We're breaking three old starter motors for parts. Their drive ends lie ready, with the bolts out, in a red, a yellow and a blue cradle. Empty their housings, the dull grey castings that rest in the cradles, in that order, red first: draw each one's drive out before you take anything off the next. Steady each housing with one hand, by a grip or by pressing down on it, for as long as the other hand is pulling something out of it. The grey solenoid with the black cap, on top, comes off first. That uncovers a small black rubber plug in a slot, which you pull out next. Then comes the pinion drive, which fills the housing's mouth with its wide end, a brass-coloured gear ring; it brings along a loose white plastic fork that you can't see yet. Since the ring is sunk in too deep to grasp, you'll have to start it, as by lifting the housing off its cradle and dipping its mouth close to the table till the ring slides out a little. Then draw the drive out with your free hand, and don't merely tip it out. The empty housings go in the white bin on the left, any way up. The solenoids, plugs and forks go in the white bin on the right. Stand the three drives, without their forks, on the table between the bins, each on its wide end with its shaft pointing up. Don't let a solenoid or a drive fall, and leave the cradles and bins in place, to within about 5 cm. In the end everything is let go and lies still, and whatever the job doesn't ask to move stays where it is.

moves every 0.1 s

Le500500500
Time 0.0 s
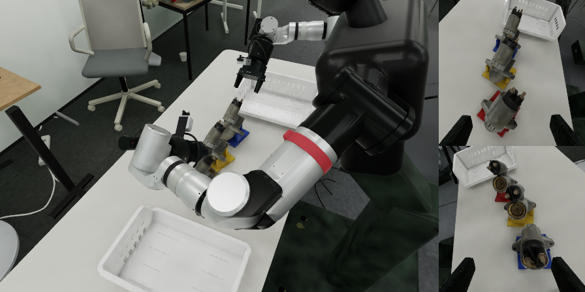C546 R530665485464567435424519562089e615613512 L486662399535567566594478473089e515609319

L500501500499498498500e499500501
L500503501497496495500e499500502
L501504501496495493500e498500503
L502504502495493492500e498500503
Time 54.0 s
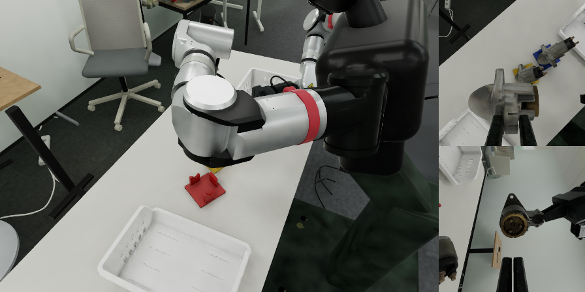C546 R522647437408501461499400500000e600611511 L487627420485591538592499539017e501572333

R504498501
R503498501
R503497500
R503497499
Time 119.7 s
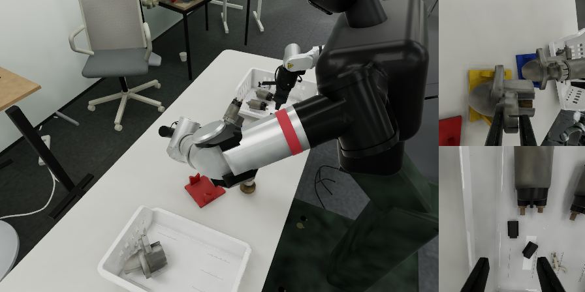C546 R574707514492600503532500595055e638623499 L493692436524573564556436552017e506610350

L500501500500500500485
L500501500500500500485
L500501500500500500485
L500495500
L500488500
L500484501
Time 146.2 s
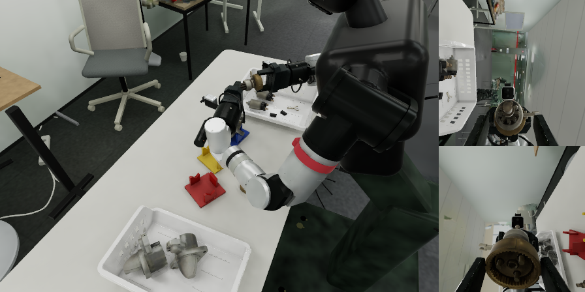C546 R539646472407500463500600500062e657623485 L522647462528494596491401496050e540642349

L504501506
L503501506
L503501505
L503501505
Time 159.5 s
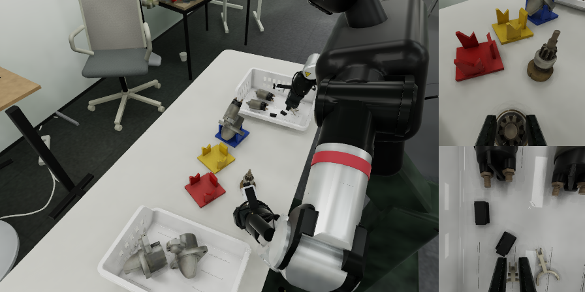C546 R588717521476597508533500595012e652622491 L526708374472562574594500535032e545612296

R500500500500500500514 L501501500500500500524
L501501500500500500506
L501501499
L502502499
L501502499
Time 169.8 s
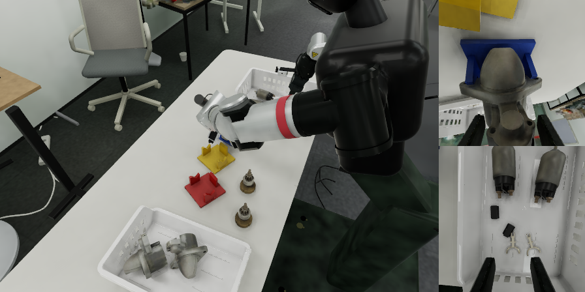C546 R588695522476597509532500595040e659610495 L513697475522575562414484549059e519617384

R500500499500500500526 L500500501500500500460
R500500500500500500507 L501500501500500500460
L500500500500500500460
L500500500500500500460
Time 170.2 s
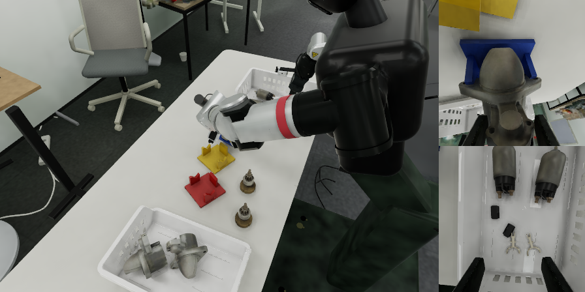C546 R588695521476597509532500595066e659610495 L513697475522575562414484549052e519617384

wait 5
R497501499499499500500e499501500
R489503496499495501500e493506502
R477504492498490502500e486513504
R464505487496486503500e478519506
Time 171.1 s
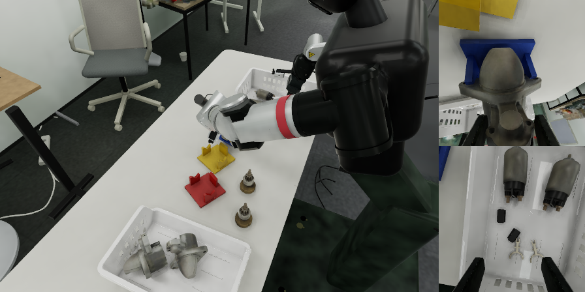C546 R584696520475597505525501597066e657612496 L513697475522575562414484549052e519617384

R452504483496482504500e469523508
R443501478496477505500e462524509
R436497473496473506500e455523509
R431492470496471507500e449520510
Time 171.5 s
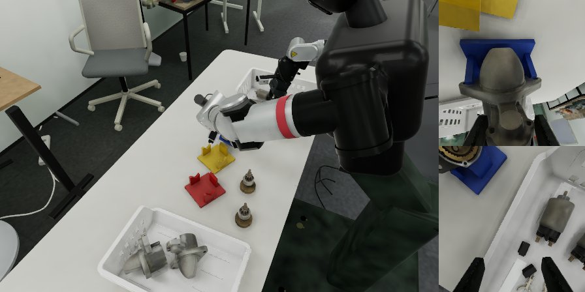C546 R561697509470595488487508599066e639622500 L513697475522575562414484549052e519617384

R429486467497469508500e445516509
R430480466498468509500e444511508
R435476465499469509500e445506506
R442475467500471509500e448501504
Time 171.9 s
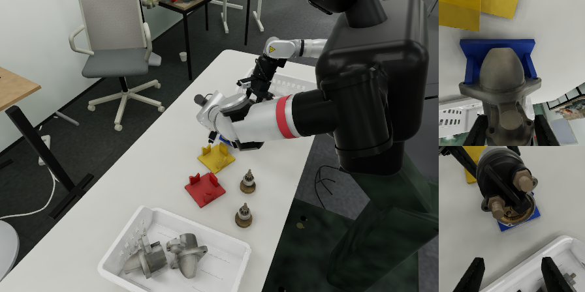C546 R536689495469591472444507582066e619626502 L513697475522575562414484549052e519617384

R450475469500473508500e453498502
R460477474500477507500e460496501
R471481480501483505500e470495500
R483488488501490503500e482497500
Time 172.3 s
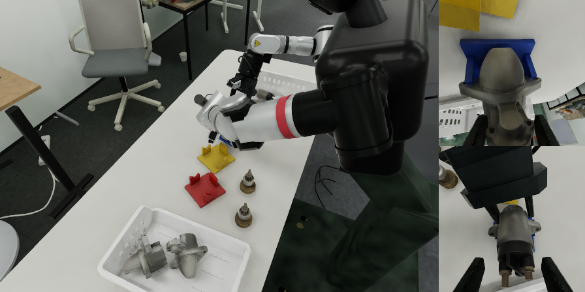C546 R522682486471589464422500563066e605624503 L513697475522575562414484549052e519617384

R492494494500496502500e492499500
R498499498
hold
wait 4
R498506497
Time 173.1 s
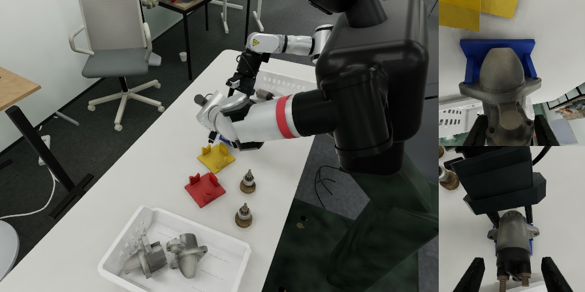C546 R521681485471588463421500561066e603624502 L513697475522575562414484549052e519617384

R496511495500499500500
R495511494
R494509495e495495503
R495510495e496494505
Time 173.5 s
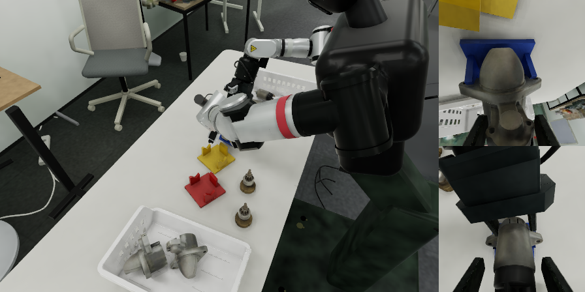C546 R519686482471588462420500560066e601625502 L513697475522575562414484549052e519617384

R499506501
R499503501
R499502500
R499501499500500501460
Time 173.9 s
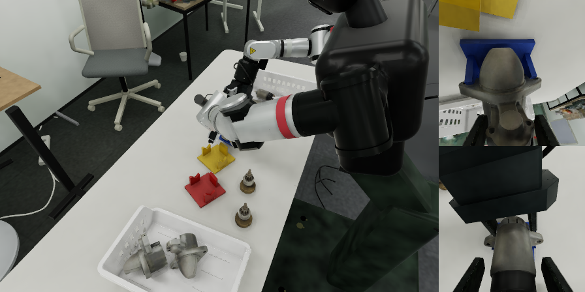C546 R519687482472588463420500561066e600624502 L513697475522575562414484549052e519617384

R499500500500500501460
R500500500500499500460
R500500500500500500460
R500500500500500500460
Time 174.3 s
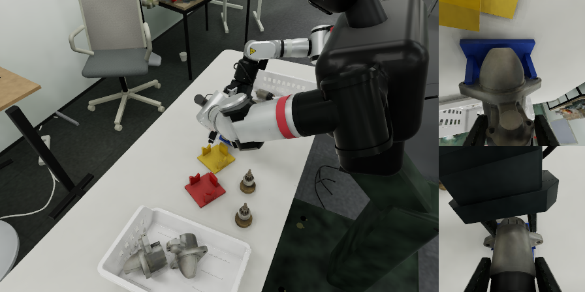C546 R519687482471588463420499560049e600624502 L513697475522575562414484549052e519617384

R500500500500500500460
R503495503
R505491506
R504492507e504489510
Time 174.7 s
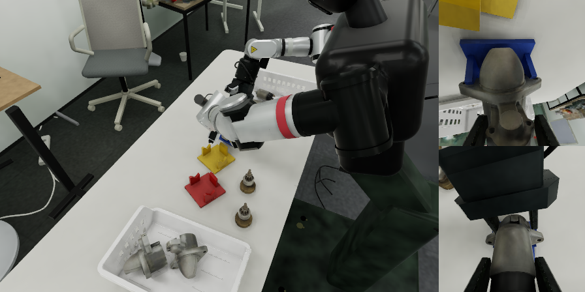C546 R520686483472588462420500560049e602623503 L513697475522575562414484549052e519617384

R503490507e504487512
R503487508
R504485508
R503484508
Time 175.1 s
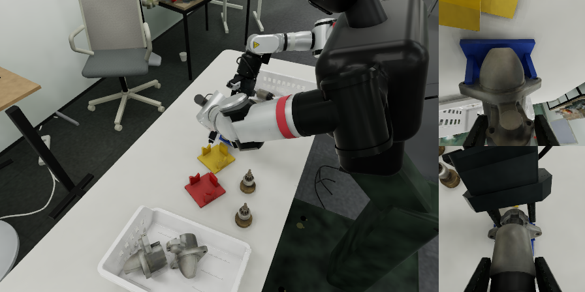C546 R522682486472588463420500560049e603619507 L513697475522575562414485549052e519617384

R502486507
R500491505
R499495502e500493505
R499497501e500494504
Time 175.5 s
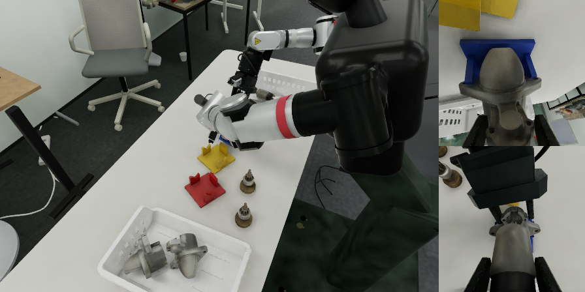C546 R523680487472588463420500560049e604617508 L513697475522575562414485549052e519617384

R498496501
R497496500
R497496500
R498497501
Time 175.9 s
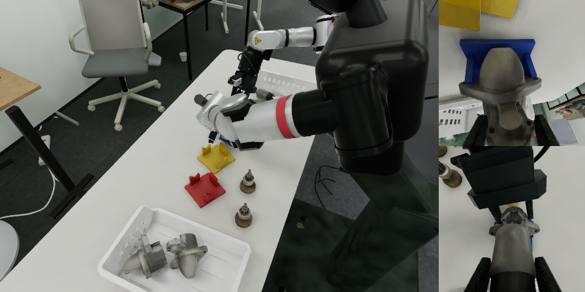C546 R523679487472588463420500560049e604617509 L513697475522575562414485549052e519617384

R498498501
hold
hold
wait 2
R501501500499502500490e503502499
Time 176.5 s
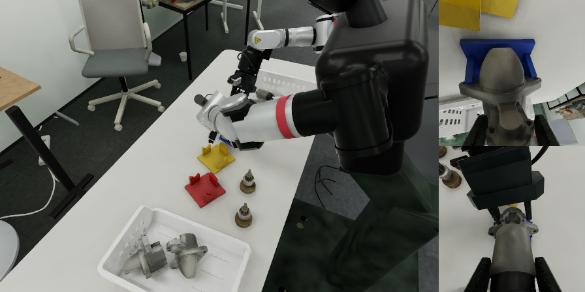C546 R522679487471588463421500561049e605617508 L513697475522575562414485549052e519617384

R502503501496507502490e510507497
R504506503493514504490e522514493
R509508510490522504490e532519488
R516509519489528505490e542521484
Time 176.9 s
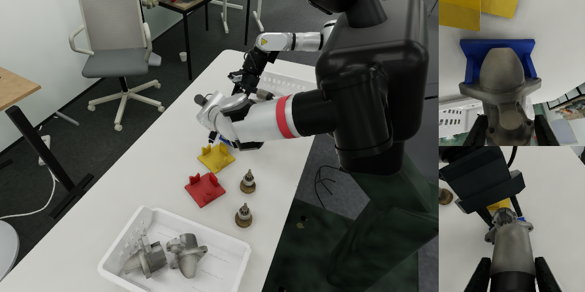C546 R523680491457582463437502578049e614622505 L513697475522575562414485549052e519617384

R524510531489533505490e550519479
R536511543490536504490e555515476
R547510554493537504490e557510473
R556507559496536503490e556504471
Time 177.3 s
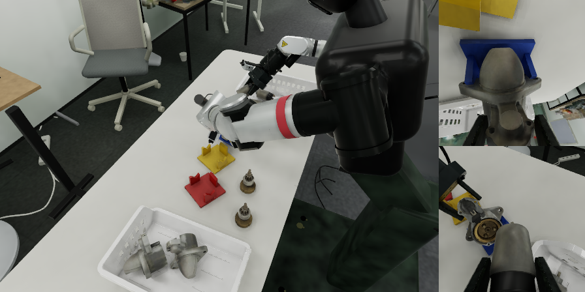C546 R534682508437575478477509597049e633627498 L513697475522575562414485549052e519617384

R562504557498534502490e552498472
R561500550500529501490e544494474
R552498539501521500490e533493479
R534498523501513500490e520495487
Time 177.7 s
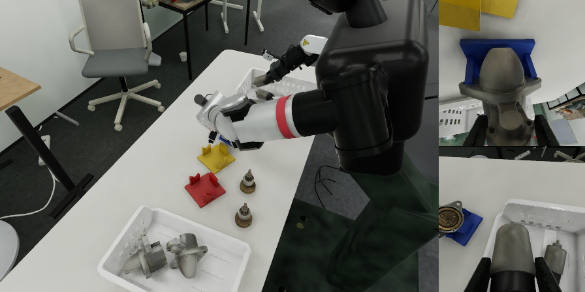C546 R557682530432573506519510598049e650626489 L513697475522575562414485549052e519617384

R514499508500506500490e509498494
R503500500
hold
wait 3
R506509502501501500490e501503496
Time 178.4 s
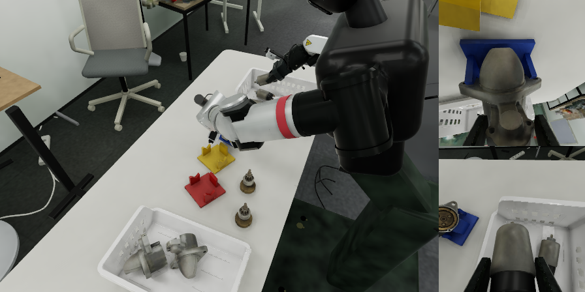C546 R559682531432573508522509597049e652626486 L513697475522575562414484549052e519617384

R518533506502504498490e500509487
R534561505503507495490e499515477
R544577496503507492490e498518471
R544572487502506492490e497517472
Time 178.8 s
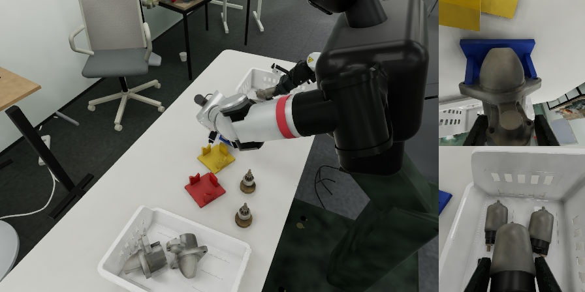C546 R573705533438577518530501595049e652630479 L513697475522575562414484549052e519617384

R530550485500504494490e497511480
R513522491499502497490e498505491
R502504498
hold
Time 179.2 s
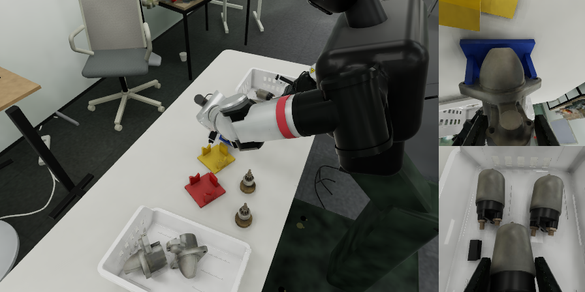C546 R579714530442579520532500595049e652633475 L513697475522575562414484549052e519617384

hold
hold
R499500500501500500516
R499500500501500500516
R499500499500500500514
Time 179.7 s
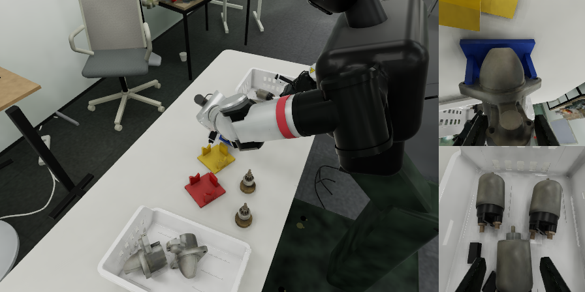C546 R578713531441578520532499595063e651633474 L513697475522575562414484549052e519617384

R502503498
R502503498
R502502499
hold
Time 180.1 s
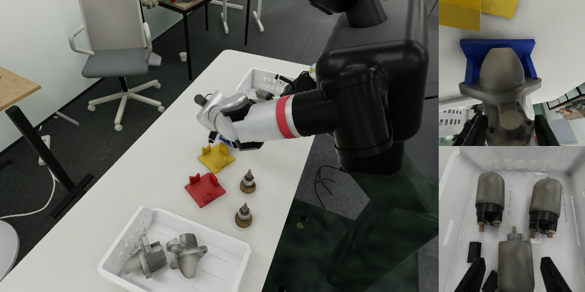C546 R578713531442579520532500595064e651633474 L513697475522575562414484549052e519617384

R502495498500500500484
R504489498500500500484
R505486499500500500491
R505486500
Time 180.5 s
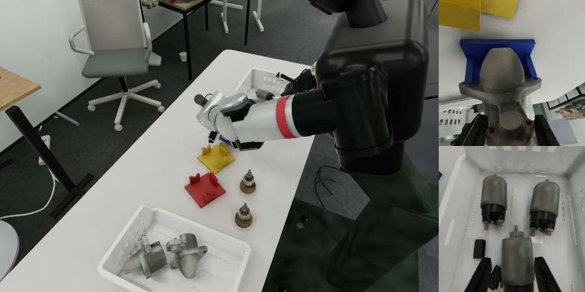C546 R579710529442579520532500595049e654632473 L513697475522575562414484549052e519617384

R505485501
R505486501
R504492501
R502497501
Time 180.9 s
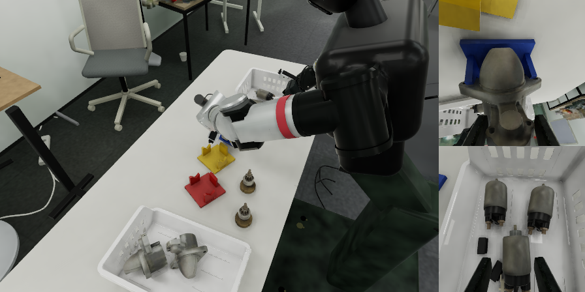C546 R580706529442579520532500595049e656630473 L513697475522575562414484549052e519617384

hold
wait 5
R486499494499495501500e495501506
R454496477497482502500e483504520
R422489458496467504500e467506535
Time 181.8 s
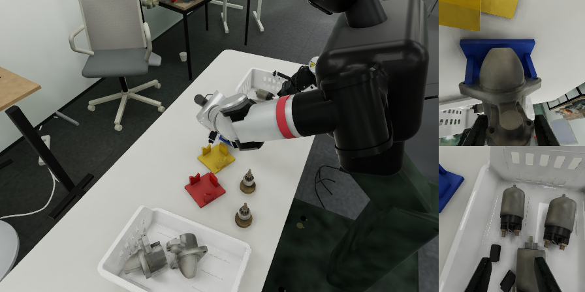C546 R569705522438579507515503599049e652630478 L513697475522575562414484549052e519617384

R413479450497460506500e458504542
R428476456499463505500e460500539
R456482472500475503500e471498526
R481491489500490502500e487498511
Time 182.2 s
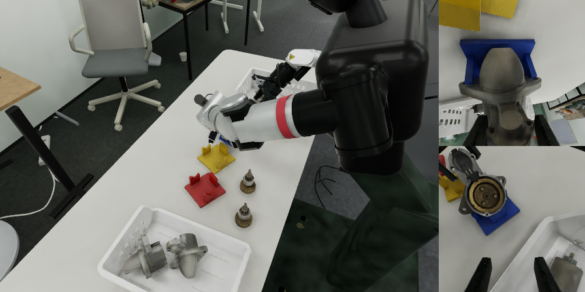C546 R546697507437575478472505596049e639631490 L513697475522575562414484549052e519617384

R496498498
hold
hold
hold
R496501497500497500500e495501501
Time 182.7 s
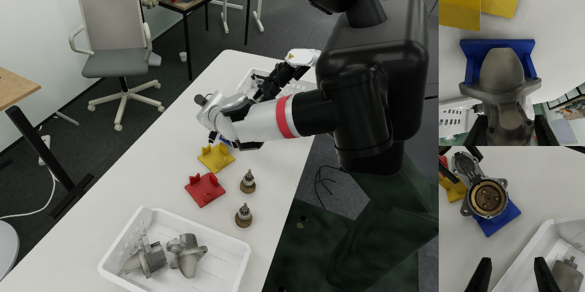C546 R545697506438575477471505596049e637631491 L513697475522575562414484549052e519617384

R485501490501491500500e483505503
R470499480501484501500e468508505
R458494471500478502500e454509506
R453489466500474503500e446506507
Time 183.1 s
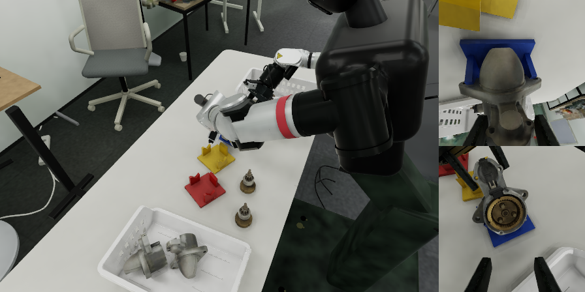C546 R535697497445575463447504585049e625633493 L513697475522575562414484549052e519617384

R452483465501472504500e443502506
R458481466501473504500e446498504
R466481473501479504500e456496502
R478486482501487502500e472497500
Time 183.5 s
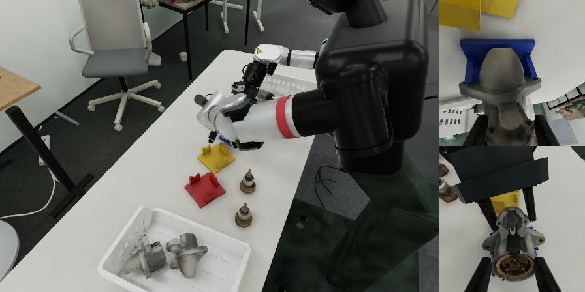C546 R522691486457573448423500564049e608633494 L513697475522575562414484549052e519617384

R490493492500494501500e487498499
R497498497
hold
R499499498
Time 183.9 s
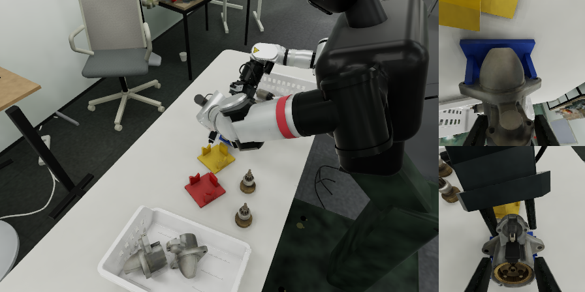C546 R520690484459573446420500560049e605633494 L513697475522575562414484549052e519617384

R499500498
hold
hold
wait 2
R497504497
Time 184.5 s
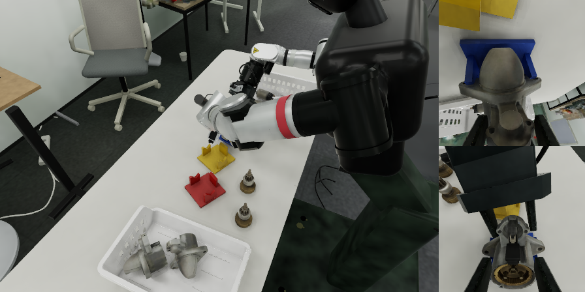C546 R520690484459573446420500560049e604633494 L513697475522575562414484549052e519617384

R494508493
R493509491
R495507493
R496507495501501500488e499498503
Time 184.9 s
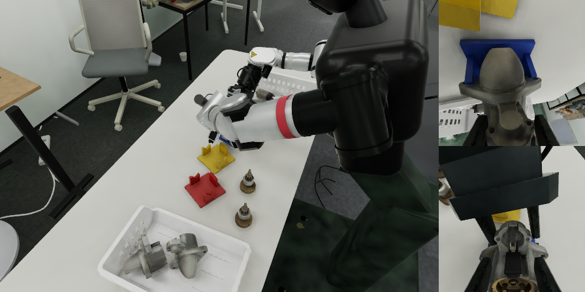C546 R518693481458573446420500560046e602633492 L513697475522575562414484549052e519617384

R497508496501501500488e499497503
R500506500501500500493
R499503500
R499501500500500500476
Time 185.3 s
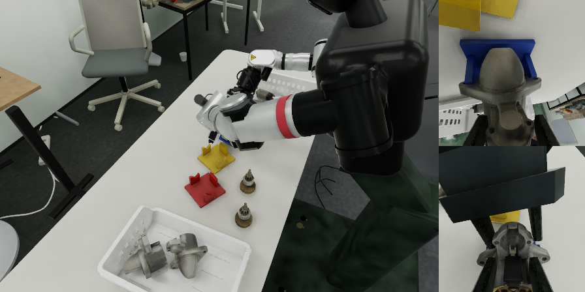C546 R517695480458573446421499561031e602633492 L513697475522575562414484549052e519617384

R499501500500500500477
R500500500500500500488
R500500500500500500494
R500501500500500500494
R500501500500500500494
R502497502500500500504
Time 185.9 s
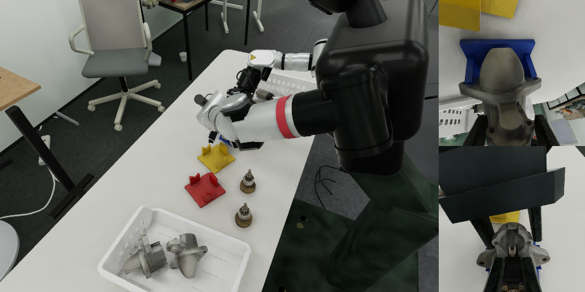C546 R517695480458573446420499561020e602633493 L513697475522575562414484549052e519617384

R503493504
R506490507500500500490
R507489509
R507489510
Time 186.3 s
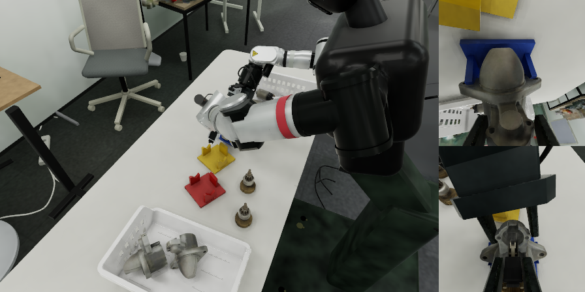C546 R519691482458573446420499560020e604632495 L513697475522575562414485549052e519617384

R507488509e509491513
R507488509e509490514
R506494509
R503498505
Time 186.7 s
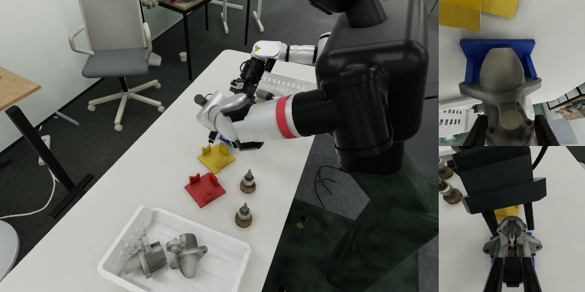C546 R520687485458573446420499561020e607629498 L513697475522575562414485549052e519617384

R502500501
hold
hold
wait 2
R505503507500504499490e507501500
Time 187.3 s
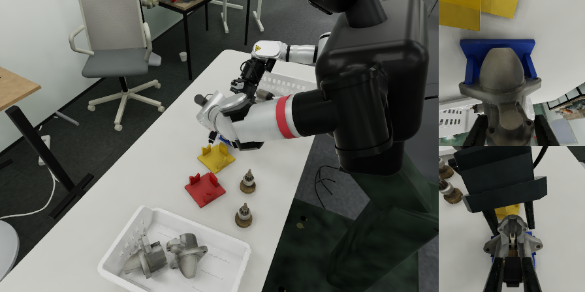C546 R521688485458573446420499561020e607629498 L513697475522575562414485549052e519617384

R520513524499513499490e525505497
R539525545500523499490e545507493
R557531557501528497490e556505490
R562527555502526496490e553501489
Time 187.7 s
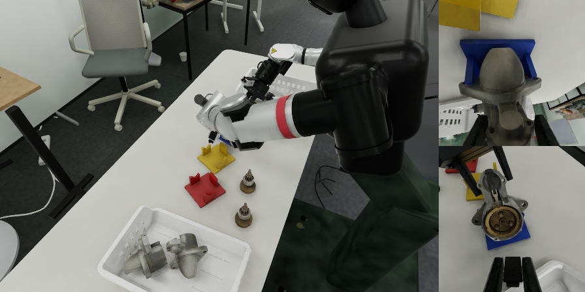C546 R536696504444574462444500583020e623631496 L513697475522575562414485549052e519617384

R547517538502518497490e538498492
R522507516501508498490e517498496
R505501504
hold
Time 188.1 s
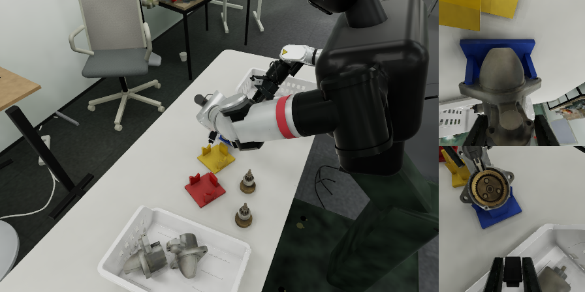C546 R545699510442576470453500588020e632631493 L513697475522575562414485549052e519617384

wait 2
R517519508501509498490e509506489
R557554520502525492490e526513467
R577565517501528489490e531514460
R549538504500515493490e518507476
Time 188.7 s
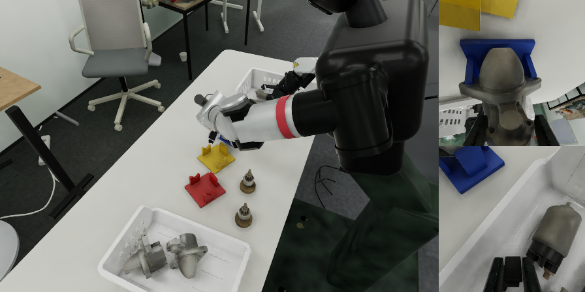C546 R564716517444582488478500598020e639634485 L513697475522575562414485549052e519617384

R511509499500504499490
hold
hold
hold
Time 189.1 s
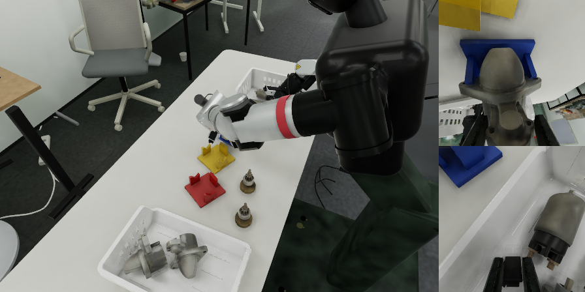C546 R565717517444582489480500598020e640635484 L513697475522575562414485549052e519617384

R499500500500501501517 L500500500500500500516
R500500500500501500517 L500500500500500500516
R500500500500500500512 L500500500500500500514
hold
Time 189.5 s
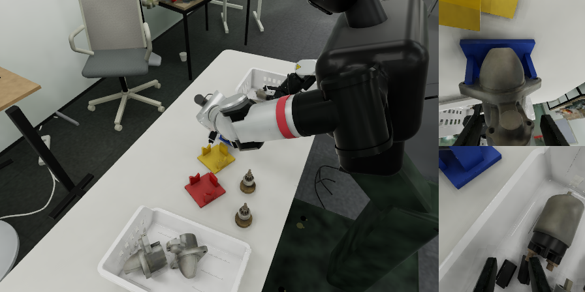C546 R565717517444582489481500598035e640635483 L513697475522575562414485549066e519617384

hold
hold
hold
R501498500 L499495497500499501500
